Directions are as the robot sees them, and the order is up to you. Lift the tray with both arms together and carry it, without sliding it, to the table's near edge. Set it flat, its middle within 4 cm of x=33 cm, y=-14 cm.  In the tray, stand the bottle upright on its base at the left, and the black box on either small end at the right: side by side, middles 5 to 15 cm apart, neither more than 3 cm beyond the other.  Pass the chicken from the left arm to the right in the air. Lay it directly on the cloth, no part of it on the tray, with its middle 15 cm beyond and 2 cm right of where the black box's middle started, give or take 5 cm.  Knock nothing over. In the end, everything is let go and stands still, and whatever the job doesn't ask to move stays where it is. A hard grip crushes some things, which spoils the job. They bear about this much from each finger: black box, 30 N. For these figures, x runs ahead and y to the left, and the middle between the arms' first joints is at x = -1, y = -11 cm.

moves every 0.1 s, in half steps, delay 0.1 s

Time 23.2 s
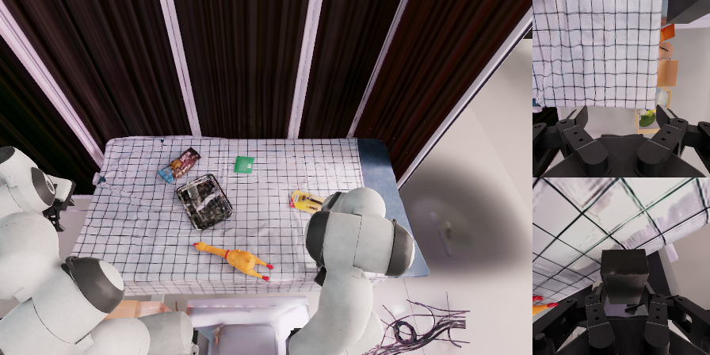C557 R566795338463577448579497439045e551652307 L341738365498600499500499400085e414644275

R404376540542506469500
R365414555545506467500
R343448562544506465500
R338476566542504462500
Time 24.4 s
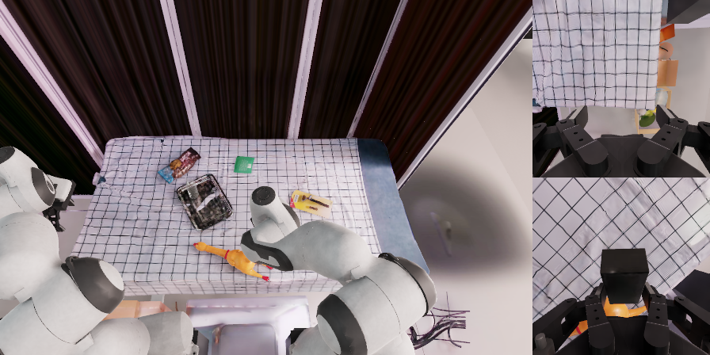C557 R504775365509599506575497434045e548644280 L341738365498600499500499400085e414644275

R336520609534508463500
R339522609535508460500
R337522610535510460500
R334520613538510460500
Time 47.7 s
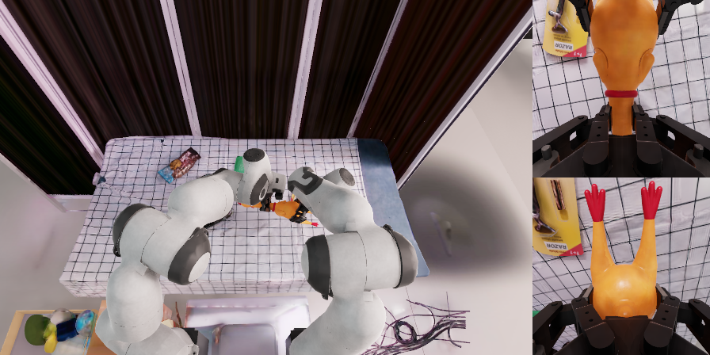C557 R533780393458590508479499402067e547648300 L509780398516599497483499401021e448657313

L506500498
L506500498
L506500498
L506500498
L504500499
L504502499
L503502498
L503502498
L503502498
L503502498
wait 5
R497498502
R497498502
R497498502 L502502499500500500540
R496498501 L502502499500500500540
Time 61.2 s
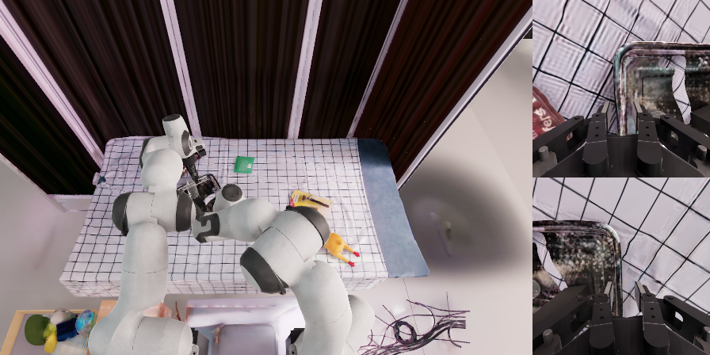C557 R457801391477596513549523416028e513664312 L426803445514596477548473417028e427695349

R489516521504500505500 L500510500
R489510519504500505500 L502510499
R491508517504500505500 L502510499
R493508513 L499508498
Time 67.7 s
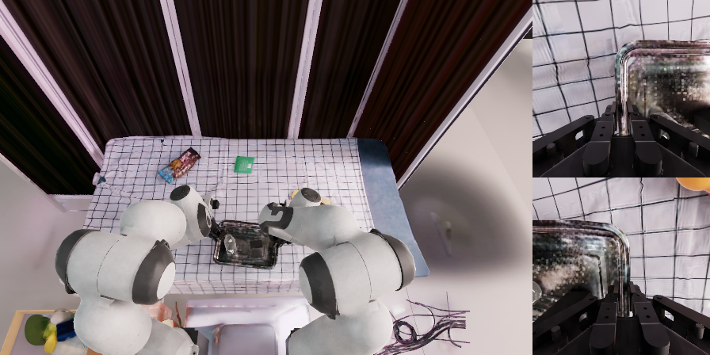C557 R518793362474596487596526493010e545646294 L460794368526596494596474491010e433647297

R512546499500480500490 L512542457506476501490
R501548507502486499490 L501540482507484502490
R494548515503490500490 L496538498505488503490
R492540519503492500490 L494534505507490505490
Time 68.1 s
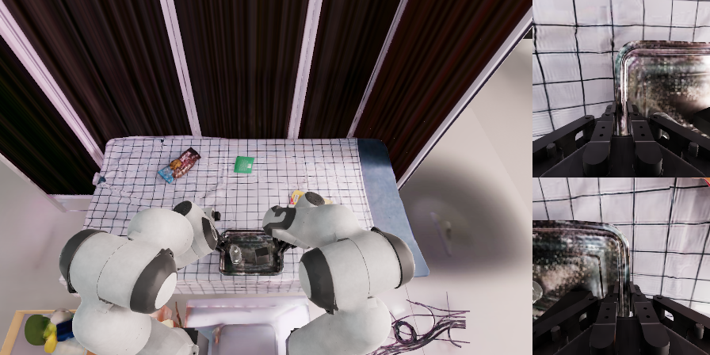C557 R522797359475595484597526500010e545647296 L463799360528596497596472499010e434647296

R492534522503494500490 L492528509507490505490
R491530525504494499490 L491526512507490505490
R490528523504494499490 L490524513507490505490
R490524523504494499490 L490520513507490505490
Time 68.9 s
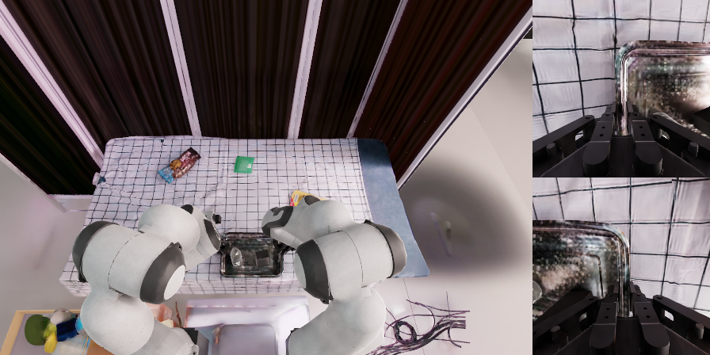C557 R522802359475595484597526500010e543649301 L463803360528596497596472499010e437649300

R490512523503494500490 L490506510507490505490
R491512517 L492506509505492503490
R493510511 L492504506504494505490
R497506505 L495502504
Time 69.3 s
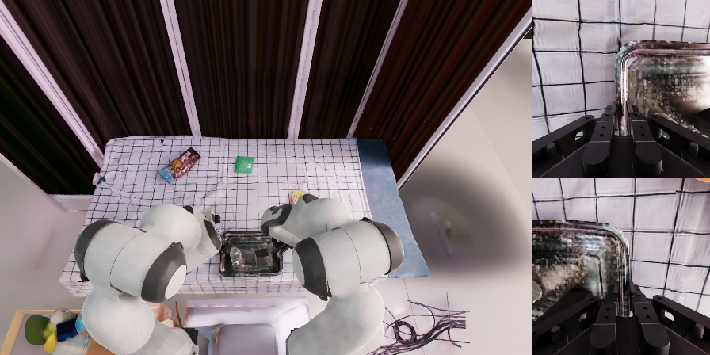C557 R521803361475596485597526503010e542649303 L462804361526596499596474502010e438649301

hold
hold
R502496499
R502496499
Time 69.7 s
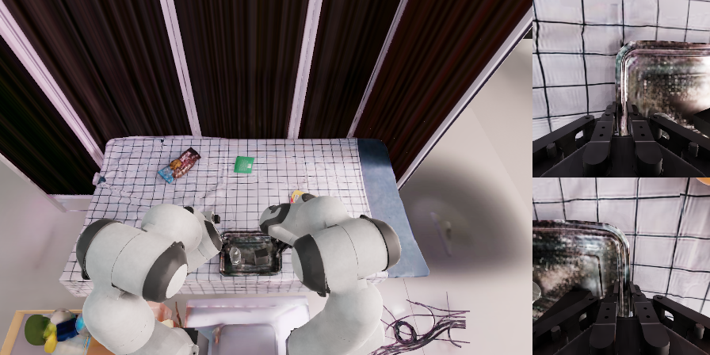C557 R521804362475596484597526503010e542650304 L462804361525597501597475502010e438650301

R502496499
R500496497
R500496497
R500496497
R500496497
R500496497
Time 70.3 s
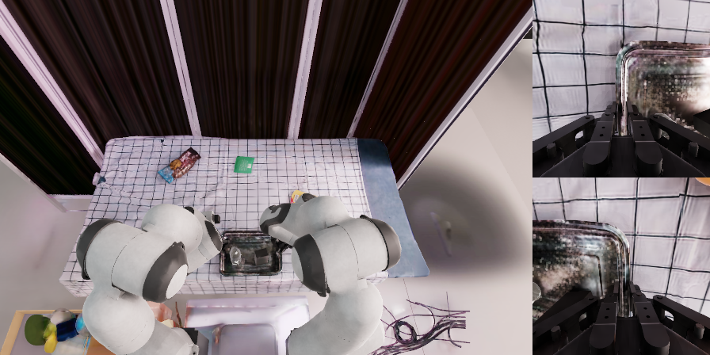C557 R521804362475596484597526503010e542650304 L462804361525597501597475503010e438650301

R500496497500500500518 L500500497499500498518
R500496497500500500518 L500500497499500498518
R500496497500500500518 L500500497499500498517
R498498494500498500510 L501498502499500498508
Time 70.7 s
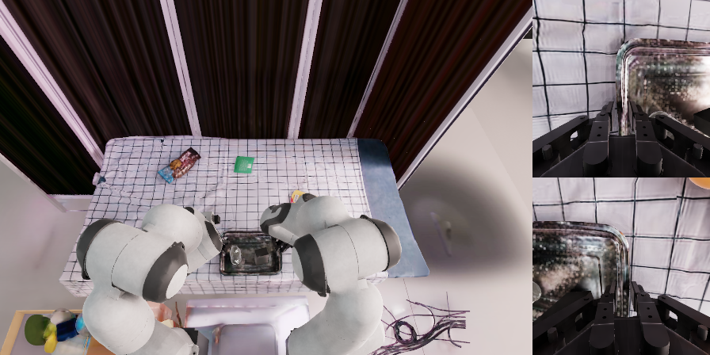C557 R522804362475596485597526503022e542650304 L462804361525597500597475503024e438650301

R494498492 L504496505
R494500489 L503496508
R494500489 L503496508
R494500489 L503496508
R494500492 L502496506
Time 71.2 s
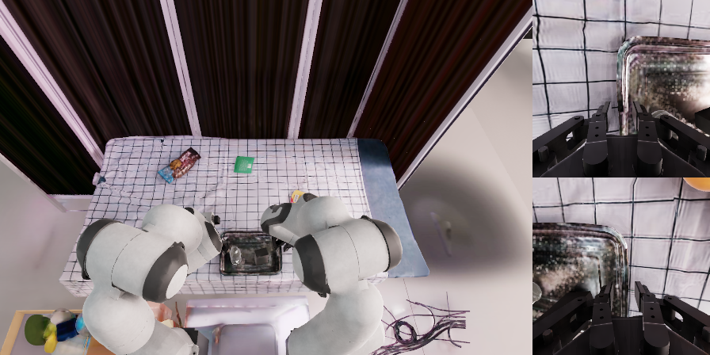C557 R522804362475596485597526503028e542650304 L462804360525597500597475503028e438650301

R495500494 L504496505
R498500497 L502498503
hold
R506480501 L496480498
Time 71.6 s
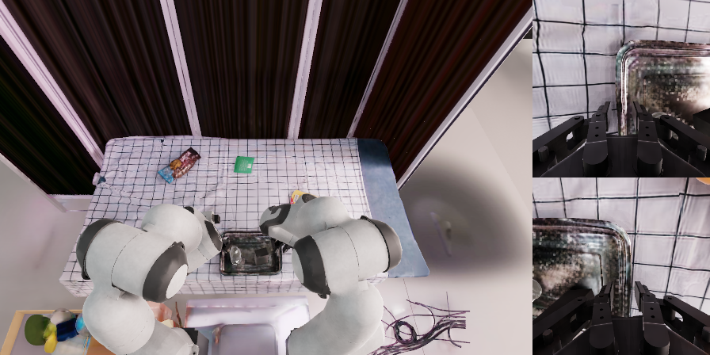C557 R521804361475596485597526504028e542650303 L462804361525597500597475503028e438649301

R511460501 L490460497
R518432501 L482432496
R526412500 L477412493
R545394503503504500500 L460394488
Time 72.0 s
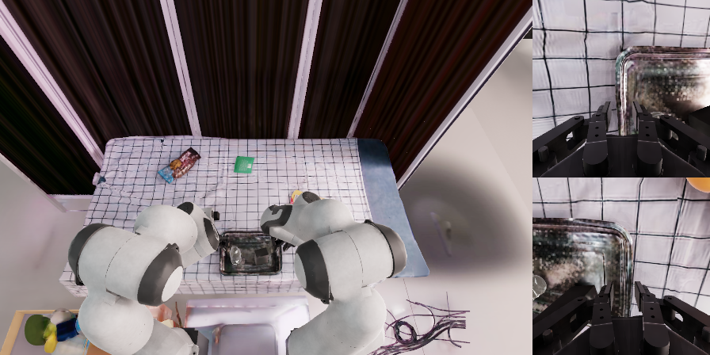C557 R522799362476596485597525505028e544648299 L461800363525597499597475502028e435648297

R562384505508506501500 L446382486
R582380507514508502500 L423376489
R595380507518510501500 L410374492
R588396505518510501500 L415392493
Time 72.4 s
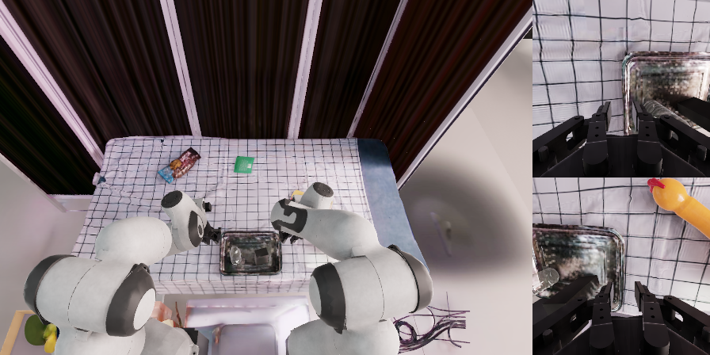C557 R529783365475596490597526505028e549644284 L453784364525597498597475502028e425644282

R575414502516508500500 L430412492
R549446494508506501500 L459446489
R528474493 L481474489
R517492492 L496494488
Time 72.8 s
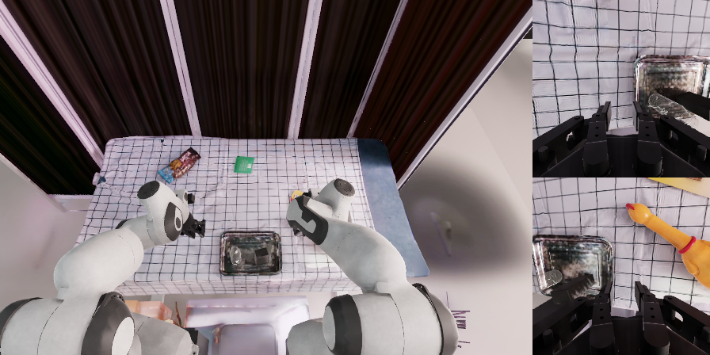C557 R538771366474596499596526504028e554644269 L443771364526597500597474503028e420644268

R513502494 L500504490
R513504497 L498504491
R513502497 L499502496
R513500500
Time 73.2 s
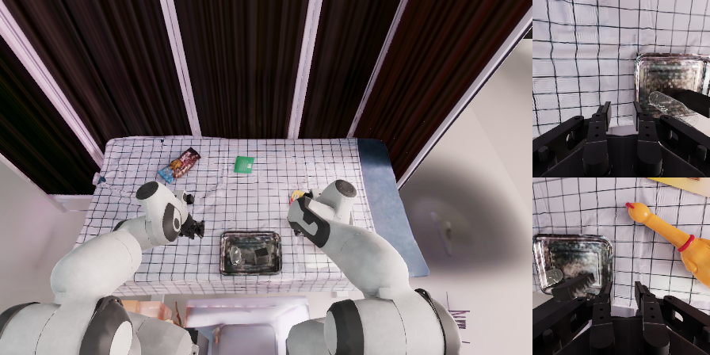C557 R539770365474596499596526504028e554644267 L443771363526597499597474503028e419644266

R510500500
R507500502
hold
hold
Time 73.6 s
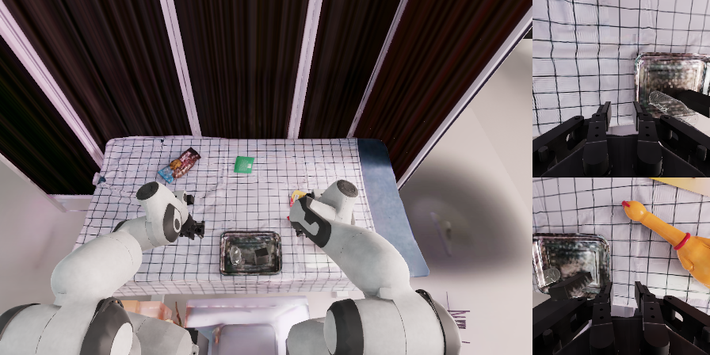C557 R540770365474597499597526503028e554644267 L443771363526597499597474503028e419644265

R498498504
R498498504
R498500504
hold
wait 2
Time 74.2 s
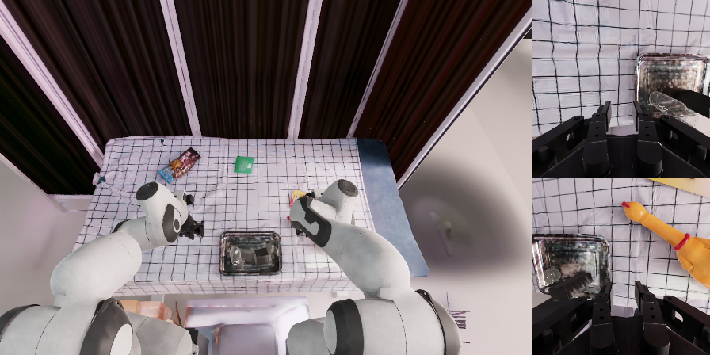C557 R540770365474597499596526503028e554644267 L443771363526597500597474503028e419644265

hold
hold
hold
hold
hold
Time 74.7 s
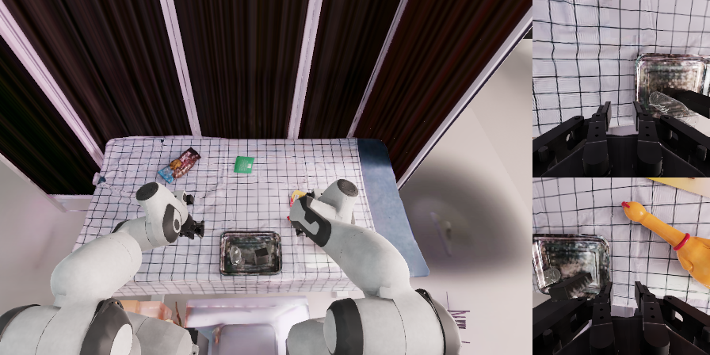C557 R540770365474597498597526503028e554644268 L443771363526597500597474503028e419644265

hold
hold
hold
hold
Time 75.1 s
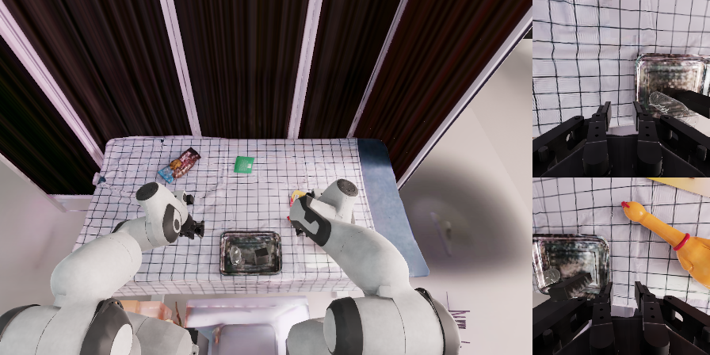C557 R540770365474597498597526503028e554644268 L443771363526597500597474503028e419644265

hold
hold
hold
hold
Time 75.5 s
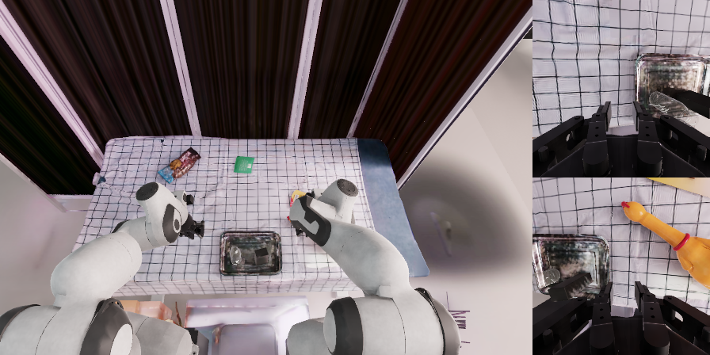C557 R540770365474597498597526503028e554644268 L443771363526597500597474503028e419644265

done
